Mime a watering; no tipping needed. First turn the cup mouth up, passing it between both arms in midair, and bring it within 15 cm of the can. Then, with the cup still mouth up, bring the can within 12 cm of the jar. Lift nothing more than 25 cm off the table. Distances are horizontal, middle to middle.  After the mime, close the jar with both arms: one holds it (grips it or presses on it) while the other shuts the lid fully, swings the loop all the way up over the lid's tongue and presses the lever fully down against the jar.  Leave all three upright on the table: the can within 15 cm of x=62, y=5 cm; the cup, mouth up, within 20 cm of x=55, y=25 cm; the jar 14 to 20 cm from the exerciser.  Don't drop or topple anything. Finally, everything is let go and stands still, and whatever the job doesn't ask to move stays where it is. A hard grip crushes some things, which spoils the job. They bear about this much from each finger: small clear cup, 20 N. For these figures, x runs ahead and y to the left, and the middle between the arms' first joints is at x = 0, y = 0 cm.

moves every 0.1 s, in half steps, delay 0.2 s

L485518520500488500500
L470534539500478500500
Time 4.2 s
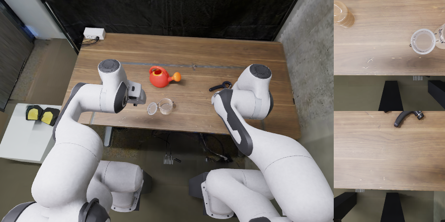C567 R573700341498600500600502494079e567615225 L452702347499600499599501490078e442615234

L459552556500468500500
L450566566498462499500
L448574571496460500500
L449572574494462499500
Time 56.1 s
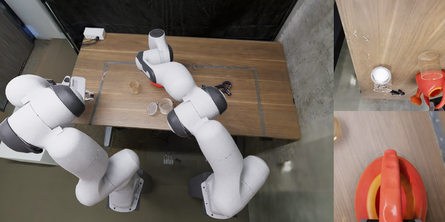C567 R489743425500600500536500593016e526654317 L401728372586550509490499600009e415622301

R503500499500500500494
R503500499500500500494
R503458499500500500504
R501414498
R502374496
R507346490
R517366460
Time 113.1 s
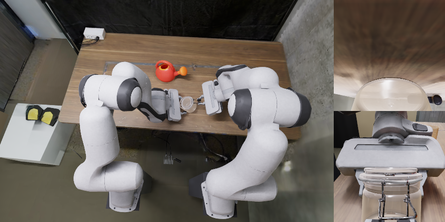C567 R546753373418558495493499600010e573626308 L528765373591540506493500600073e453639330

R506514502 L476526494501498507500
R506512502 L476526494501498507500
R506512502 L476526494501498507500
R506512502 L476526494501498507500
R506512502 L476526494501498507500
R506512502 L476526494501498507500
R505512504 L476526494501498507500
R502510505 L476526494501498507500
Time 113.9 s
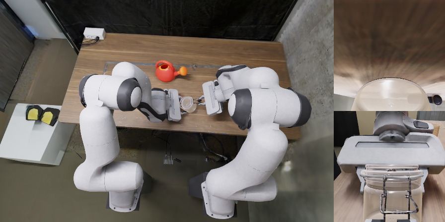C567 R547753373419558494493500600010e574626308 L528765373591540506493500600073e453639330

R493508512 L476526494501498507500
R486508518 L476526494501498507500
R479504519 L476526494501498507500
R475502518 L476526494501498507500
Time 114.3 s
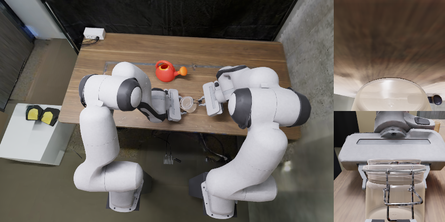C567 R547754372419558494493501600010e574627309 L528765373591540506493500600073e453639330

R474500515 L476526494501498507500
R472500514 L476526494501498507500
R472498514 L476526494501498507500
R470498513 L476526494501498507500
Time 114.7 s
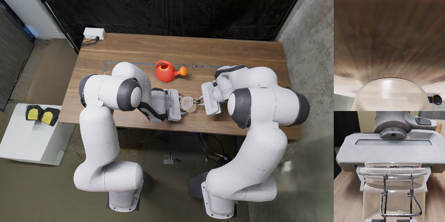C567 R545755373419558493491500600010e573627309 L528765373591540506493500600073e453639330

R475498513 L476526494501498507500
R475498513 L476526494501498507500
R475498513 L476526494501498507500
R475498513 L476526494501500507500
R476498511 L479526493501500507500
R476498510 L479524493499500506500
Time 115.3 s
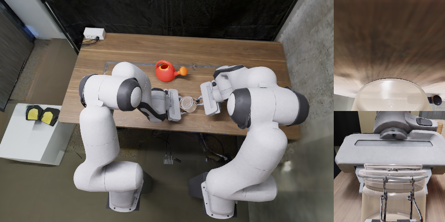C567 R544755373419558493491500600010e573627309 L528765374591540507493500600073e452639330

R476498510 L482524492
R479498508 L482524492
R479498508 L482524492
R500484511 L482524492
R521468511 L482524492
R542488514 L482524492
R560506512 L482524492
R566522508 L482524492
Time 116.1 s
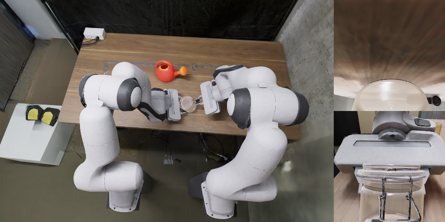C567 R545754374419559494492500600010e574627310 L528765374591540507493500600072e452639330

R556528506 L482524492
R533538505 L482524492
R511540505500494504500 L482524492
R498538504501494503500 L482524492
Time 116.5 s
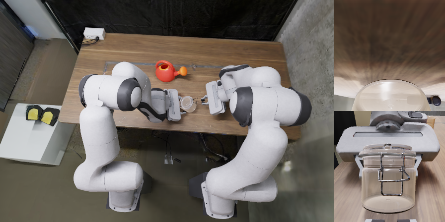C567 R553757375420559496495500600010e576629311 L528765374591540507493500600072e452639330

R494532504503494503500 L482524492
R495526507503494503500 L482524492
R496522509506496502500 L482524492
R496520509 L482524492
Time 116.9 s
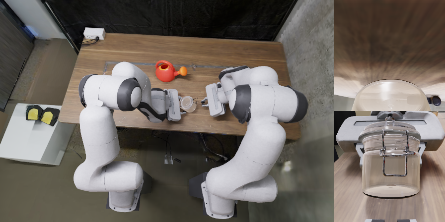C567 R553762374419559494493502600010e577632315 L528765374591540507493500600072e452639330

R496520509 L482524492
R495520511 L482524492
R497516512 L482524492
R499510513 L482524492
